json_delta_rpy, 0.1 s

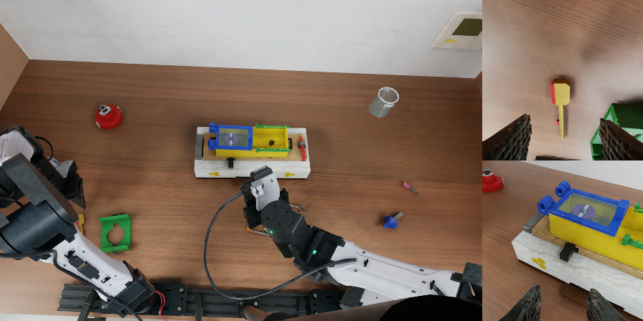R 243 6 165, 81 46 -37, 49 -87 0, 29. L 209 458 59, -23 -11 -97, 31 -95 3, 45. Camera -32 33 836, 45 0 -89, 3 -100 2

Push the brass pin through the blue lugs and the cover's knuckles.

{"right": {"grip": 0.34}}
